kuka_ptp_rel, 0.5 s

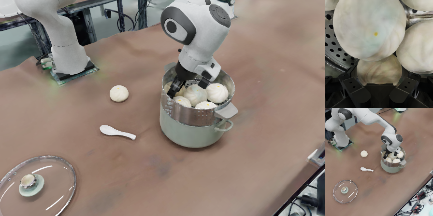R joints 14 29 7 -100 -6 108 -48, 536 192 144, -31 -16 -94, 46 -89 0, 85. Camera 1017 -219 718, -55 42 -72, 59 80 1

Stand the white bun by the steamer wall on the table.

PTP_REL {A1 -0.20, A2 0.02, A3 0.23, A4 0.06, A5 -0.09, A6 -0.05, A7 0.06}
GRIP(84.9)
